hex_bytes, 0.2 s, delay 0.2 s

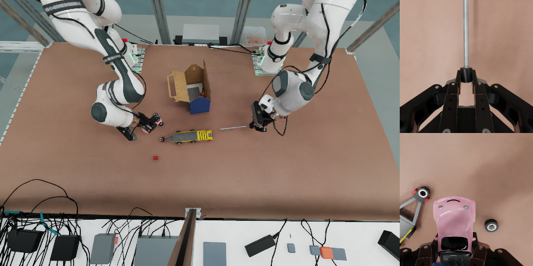R -269 828 339, 24 94 25, -74 1 68, 46. L 308 828 324, -26 96 -2, -10 -1 99, 20. Camera 932, 1 95 32, 100 -1 0

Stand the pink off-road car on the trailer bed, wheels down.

76C73084F86F7E48EAF06800800800800800800FFE
